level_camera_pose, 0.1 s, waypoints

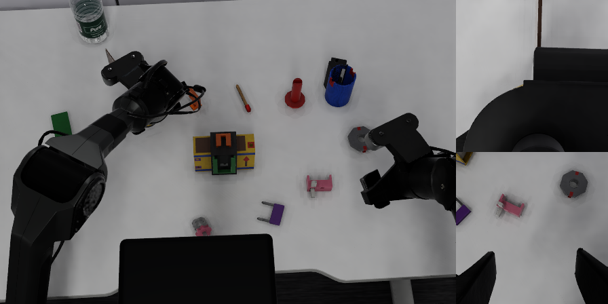R 244 968 443, -25 87 43, 88 2 47, 62. L -148 1091 622, -22 93 31, 82 0 57, 49. Camera 1144, 0 89 45, 100 0 0
R561742361475587543588502547062 L463773405478593531582500557049

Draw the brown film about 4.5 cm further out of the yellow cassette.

R553742361470586542584503555056 L462773404483592536589498545037
